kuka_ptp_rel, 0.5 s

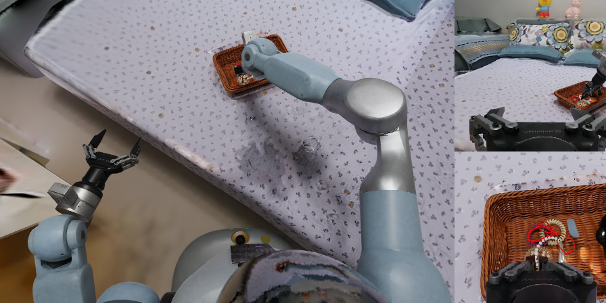R joints 30 80 -86 50 133 -36 29, 744 -43 58, 44 9 -89, 22 -98 1, 6. L joints 94 -61 -71 -135 -42 34 23, 419 318 264, 92 -29 -26, -29 -96 3, 104. Camera 123 46 926, 33 -2 -94, -5 -100 0

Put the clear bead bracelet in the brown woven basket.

R: PTP_REL {A1 -1.23, A2 1.29, A3 -0.47, A4 -2.77, A5 -0.95, A6 -0.20, A7 -1.74}
R: GRIP(21.7)
